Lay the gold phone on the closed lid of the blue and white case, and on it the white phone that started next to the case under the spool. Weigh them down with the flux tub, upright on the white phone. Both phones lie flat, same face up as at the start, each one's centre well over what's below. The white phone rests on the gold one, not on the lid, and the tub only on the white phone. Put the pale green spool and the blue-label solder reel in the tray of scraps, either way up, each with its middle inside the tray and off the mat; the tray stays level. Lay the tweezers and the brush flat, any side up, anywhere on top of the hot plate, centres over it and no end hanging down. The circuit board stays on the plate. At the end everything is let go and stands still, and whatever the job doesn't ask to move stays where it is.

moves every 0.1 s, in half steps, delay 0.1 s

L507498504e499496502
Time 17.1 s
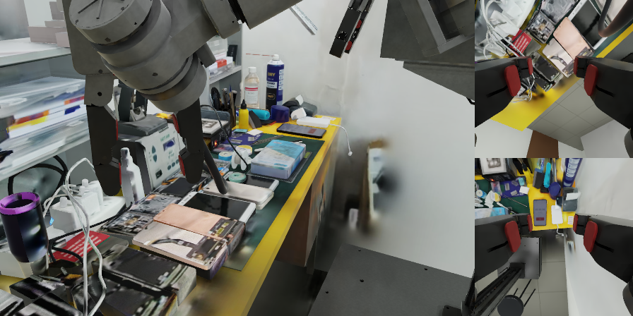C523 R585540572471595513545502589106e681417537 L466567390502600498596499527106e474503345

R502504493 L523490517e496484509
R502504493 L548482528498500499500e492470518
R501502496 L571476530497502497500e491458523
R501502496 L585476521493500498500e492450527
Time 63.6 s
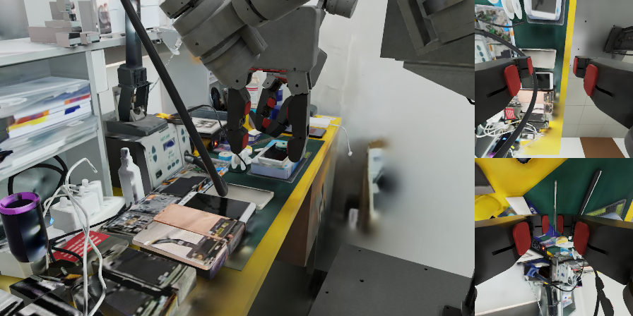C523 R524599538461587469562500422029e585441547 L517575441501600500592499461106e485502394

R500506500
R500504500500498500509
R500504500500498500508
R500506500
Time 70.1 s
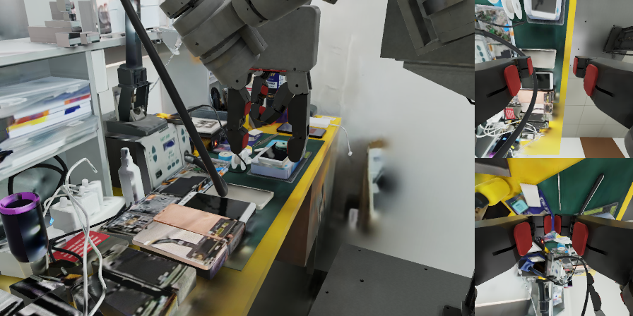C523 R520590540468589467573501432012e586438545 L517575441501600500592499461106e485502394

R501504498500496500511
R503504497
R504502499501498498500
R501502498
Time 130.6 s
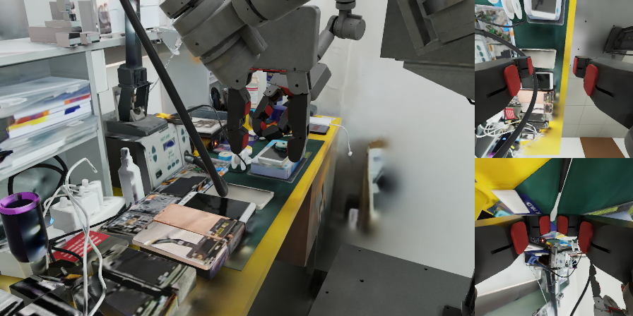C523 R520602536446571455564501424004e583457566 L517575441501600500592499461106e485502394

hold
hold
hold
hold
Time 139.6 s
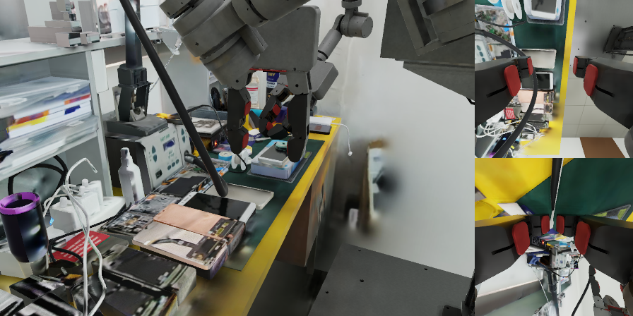C523 R525602538445572457562500421011e585456568 L517575441501600500592499461106e485502394

R498504499
R498506499
R500506500
hold
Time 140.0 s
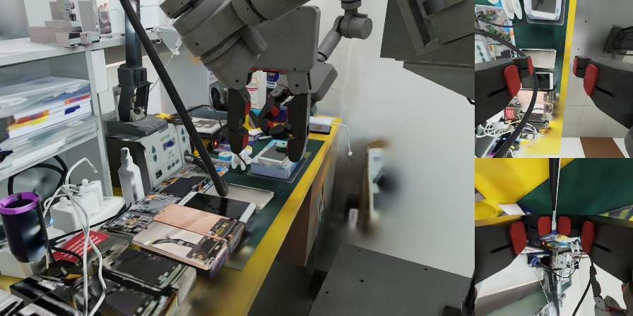C523 R525603538445572458561500421002e585457568 L517575441501600500592499461106e485502394

hold
R498490500
R500480500
R494462499
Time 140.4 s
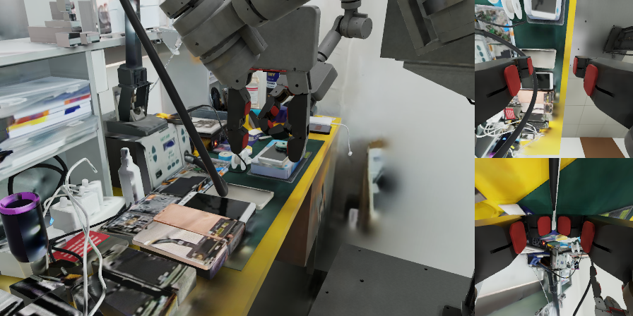C523 R525602538445572458561501421002e585456568 L517575441501600500592499461106e485502394

R486444501
R490464502
R496490499
hold
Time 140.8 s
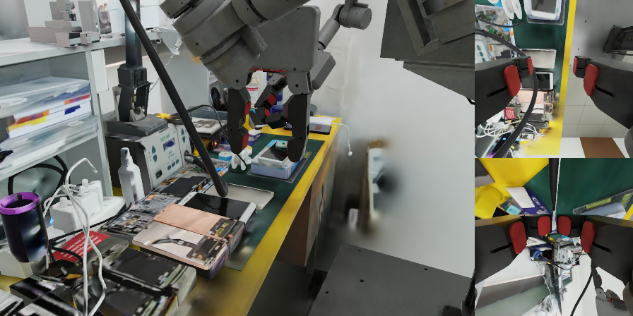C523 R522594539444571458561501421002e587449566 L517575441501600500592499461106e485502394

hold
hold
R493498498e499498496
R470488495e496490484
R442474489500502498498e495482470
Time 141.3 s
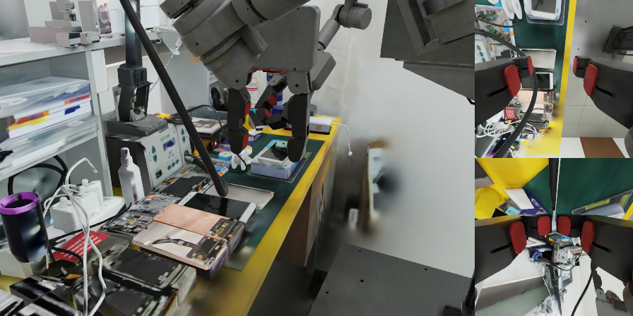C523 R522594538445572458561500421002e587448564 L517575441501600500592499461106e485502394

R420462484e494474458
R409452481501504498498e495472452
R404446478502506500498e498470449
R412446478502506500498e499476453
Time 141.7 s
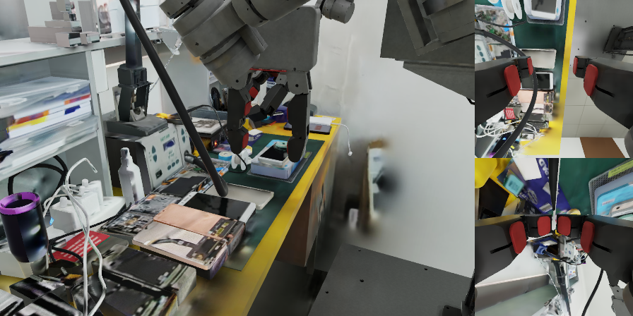C523 R504585535445573460558499419002e586444556 L517575441501600500592499461106e485502394

R429454480502504500498e499482461
R456472488e499490478
R484490494e500496492
hold
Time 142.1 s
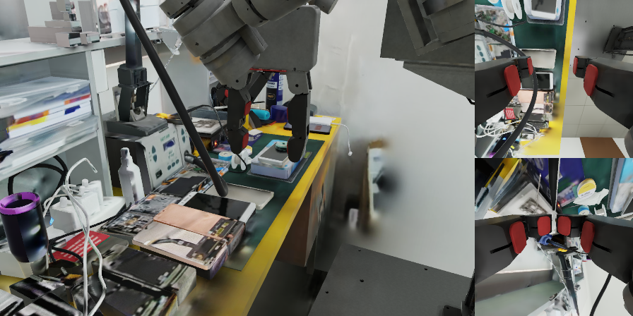C523 R491577531443573461557501418002e586440549 L517575441501600500592499461106e485502394

hold
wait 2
R485506506502506500498e494506491
R443522512503514497498e476522469
R398530504505522497498e458542446
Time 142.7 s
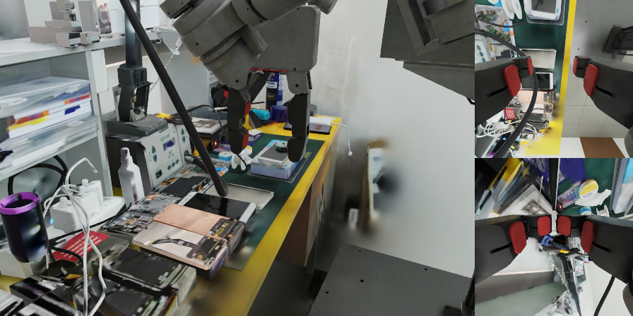C523 R488578533443574464554501416002e584441547 L517575441501600500592499461106e485502394

R374524481502526500498e457548432
R384514462498524500498e464548437
R425506461496516501498e479532456
R471502480498506500498e491512481
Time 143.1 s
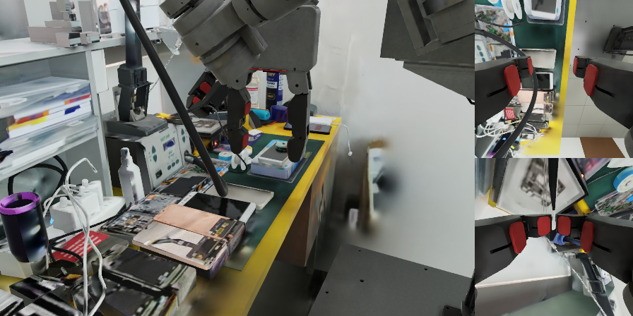C523 R464581528438574475539501408002e577450536 L517575441501600500592499461106e485502394

R494502493
hold
hold
hold
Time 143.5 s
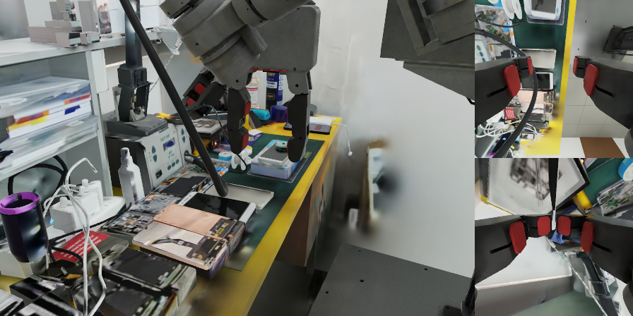C523 R462582526438574475538500407002e576451533 L517575441501600500592499461106e485502394

R500506500
R502514500
R502518500
R500518502e499504531
R502518501e501502537
